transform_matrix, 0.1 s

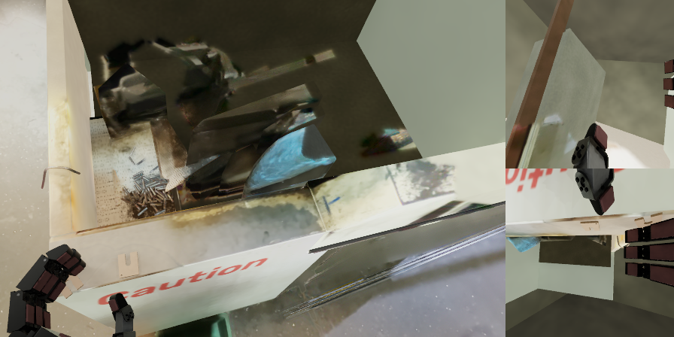R 460 17 12, 60 16 -79, 72 32 61, 73, tips -27 90 163, -11 164 189, -16 188 165, -15 209 138. L 355 488 87, 79 1 -61, -61 -2 -79, 122, tips -34 -91 164, 69 -223 214, 64 -250 188, 61 -267 155. Camera 289 -115 700, 44 -25 -86, -26 -95 14
right matrix: -0.351 0.723 0.595 0.460 0.934 0.319 0.162 0.017 -0.073 0.613 -0.787 0.012; gripper: 0.073; thumb: -0.027 0.090 0.163; index: -0.011 0.164 0.189; middle: -0.016 0.188 0.165; ring: -0.015 0.209 0.138
left matrix: 0.018 -0.610 0.792 0.355 -1.000 -0.022 0.005 0.488 0.014 -0.792 -0.610 0.087; gripper: 0.122; thumb: -0.034 -0.091 0.164; index: 0.069 -0.223 0.214; middle: 0.064 -0.250 0.188; ring: 0.061 -0.267 0.155

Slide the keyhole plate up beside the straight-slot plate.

right matrix: -0.351 0.723 0.595 0.460 0.934 0.319 0.163 0.017 -0.072 0.612 -0.787 0.010; gripper: 0.072; thumb: -0.028 0.090 0.163; index: -0.012 0.164 0.188; middle: -0.017 0.188 0.165; ring: -0.016 0.209 0.138
